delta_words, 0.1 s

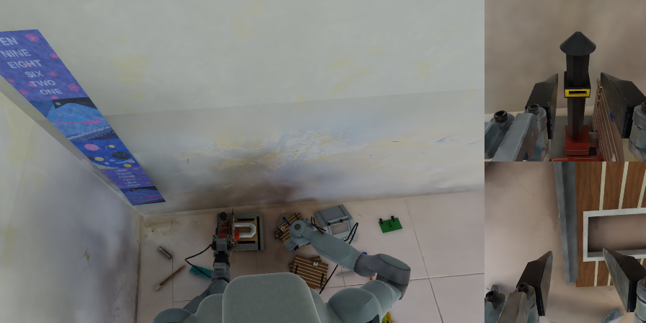R 292 1540 299, 22 97 14, -59 2 80, 46. L -94 1367 315, -1 29 96, 100 -1 1, 36. Camera 1572, -1 91 41, 100 1 0

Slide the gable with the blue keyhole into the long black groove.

R right 1 down 7 near 1 tipaway 0 open 1 L right 0 close 1
